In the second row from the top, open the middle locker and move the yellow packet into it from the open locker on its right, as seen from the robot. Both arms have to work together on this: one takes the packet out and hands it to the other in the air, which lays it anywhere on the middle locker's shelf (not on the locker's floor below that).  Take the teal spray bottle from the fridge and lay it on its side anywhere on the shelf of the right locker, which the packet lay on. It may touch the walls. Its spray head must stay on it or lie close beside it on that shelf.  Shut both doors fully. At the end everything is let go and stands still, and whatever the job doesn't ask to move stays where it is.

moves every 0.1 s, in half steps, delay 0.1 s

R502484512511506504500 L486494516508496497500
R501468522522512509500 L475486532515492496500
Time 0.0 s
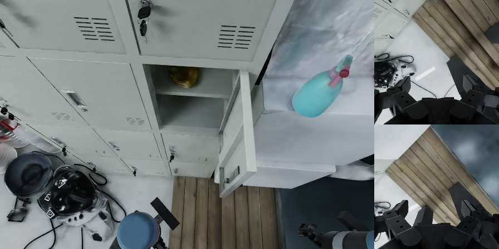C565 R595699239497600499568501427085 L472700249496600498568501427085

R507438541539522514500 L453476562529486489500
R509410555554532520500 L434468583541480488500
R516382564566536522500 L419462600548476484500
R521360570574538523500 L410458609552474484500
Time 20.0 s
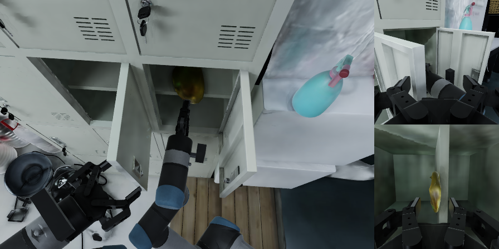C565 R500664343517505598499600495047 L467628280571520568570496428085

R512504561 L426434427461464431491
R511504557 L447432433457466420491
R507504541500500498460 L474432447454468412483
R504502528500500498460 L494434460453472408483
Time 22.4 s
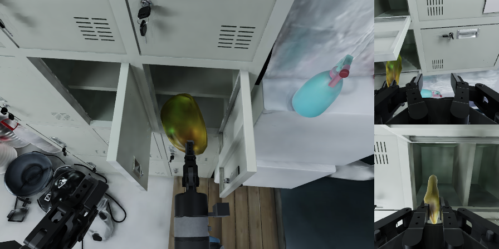C565 R501634298497499600500600501014 L464593268549497587504400494047

R464300449508452501490
R454296455510446500490
R435326445508436501490
R417356434506426501490
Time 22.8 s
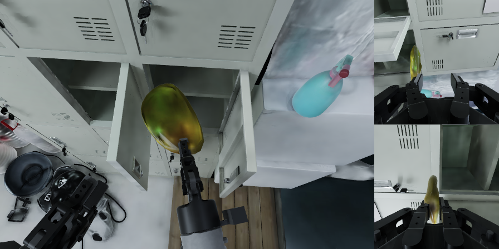C565 R497610291478495597499600505014 L464593268549497587504400494047

R415398434504428501490
R419432436502434500490
R442462452500454500490
R463480469500470500490
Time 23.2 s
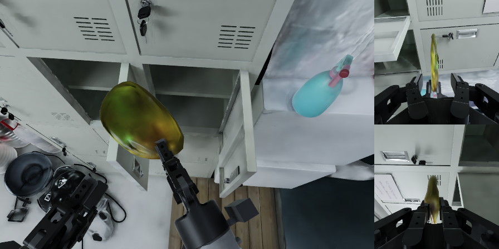C565 R487595284451493587497600506014 L464593268549497587504400494047

R479492483498484500490
R489498492500492500490
R495500497
hold
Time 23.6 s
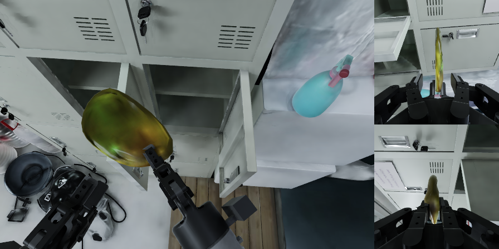C565 R484594281443493582496600506014 L464593268549497587504400494047

hold
hold
hold
L513500520
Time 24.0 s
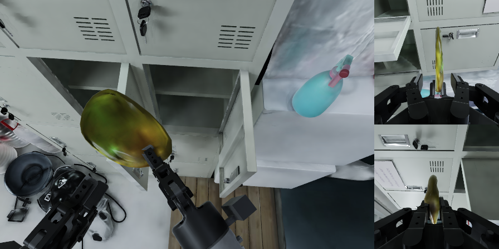C565 R483593281442493581496600506014 L464593268549497587504400494047

L525498541
L536498559
L544496574
L541494570
L538494563
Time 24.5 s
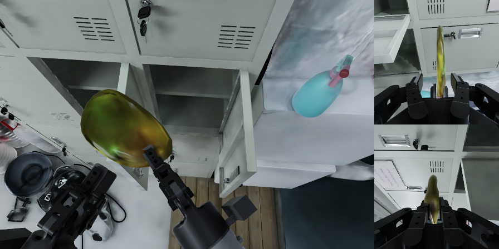C565 R483593281442493581496600506014 L467594274549498587504400495047

L527494544500500500460
L517494530500500500460
L511494517500500500460
L506494509
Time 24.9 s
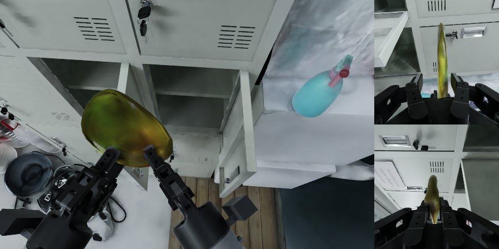C565 R484593281442493581496600506014 L471594280549498587504400495041

L503494504500500500466
L503496504500500500479
L505502503500500500486
L505502503500500500486
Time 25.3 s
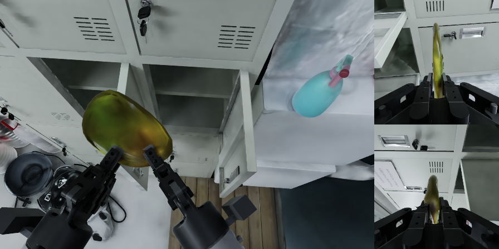C565 R484594281443493582497600506014 L471593281549497587504400495014

L503502504500500500486
L503502504
L503502504
L503502504
L503502504
L502502502
L502502502
L502502502
L502502502
L502504502
L502504502
L502504502
L502504502
L502504502
L502504502
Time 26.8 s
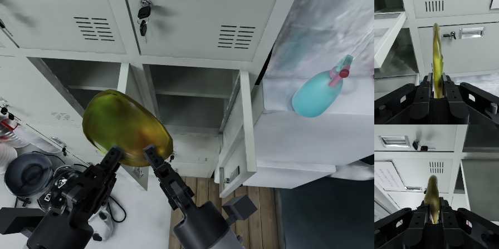C565 R484594281443493582496600506014 L471593281548497587504400494014

L502504502
L502504502
L502504502
R498500498498500500529 L502504502
R498500498498500500529 L502504502
R498500498500500500529 L502504502
R497500496500500500529
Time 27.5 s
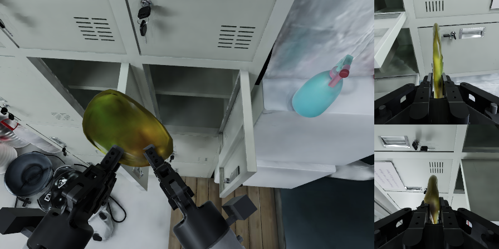C565 R484594281443493582496600506017 L471593281548497587504400494014

R497498496500498500523
R498498498500500500508
hold
hold
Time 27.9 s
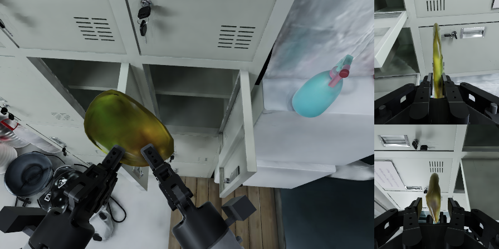C565 R483594281443493582496600506042 L471593281549497587504400495014

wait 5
R520502475
R537504452
R584506432506506489509 L467500509498500498490
R627506419513510478509 L434504520
R672504435524520458525 L382508537495496497490
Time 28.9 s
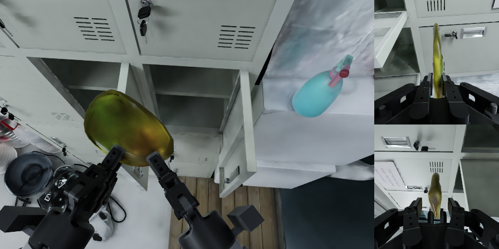C565 R487594277443493582498600506043 L470593281549498587504400495014

R705502452532528444525 L338512550495496495490
R725502477538534431531 L305516559495494495490
R736502493540538421528 L285520562493494495490
R731506514537538413523 L288546570493492495490
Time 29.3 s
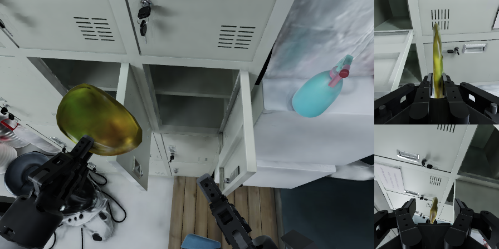C565 R510594270450494587519597517065 L454595287547499588503400497014

R726510531534538408517 L297574574493492495490
R712516550531538404508 L342620575493492497490
R702520561527536401505 L385658577493492497490
R693522571525536399500 L429688574496492499490
